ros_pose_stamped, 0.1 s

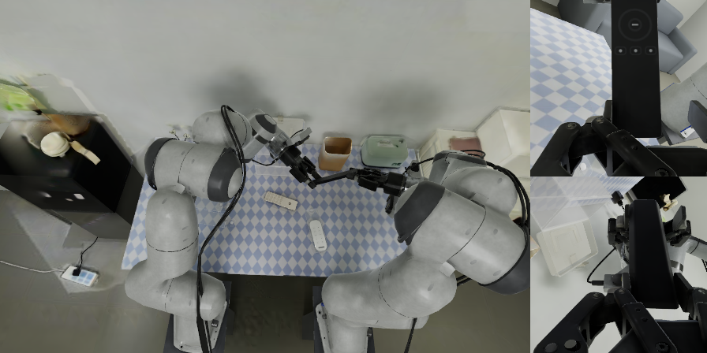R 415 -253 262, 33 93 -18, -74 38 56, 46. L 402 -144 205, -62 -73 -30, -72 38 58, 74. Camera -93 23 1136, 48 2 -88, 5 -100 1
right_pose: {position: {x: 0.4153, y: -0.2528, z: 0.2621}, orientation: {x: -0.232, y: 0.732, z: 0.508, w: 0.389}}
right_gripper: {position: 0.0459}
left_pose: {position: {x: 0.4019, y: -0.1438, z: 0.2045}, orientation: {x: 0.555, y: -0.585, z: 0.063, w: 0.588}}
left_gripper: {position: 0.0744}

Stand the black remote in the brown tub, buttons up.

right_pose: {position: {x: 0.4136, y: -0.2526, z: 0.2619}, orientation: {x: -0.235, y: 0.731, z: 0.512, w: 0.385}}
right_gripper: {position: 0.0059}
left_pose: {position: {x: 0.4096, y: -0.1414, z: 0.2004}, orientation: {x: 0.564, y: -0.584, z: 0.068, w: 0.580}}
left_gripper: {position: 0.0743}
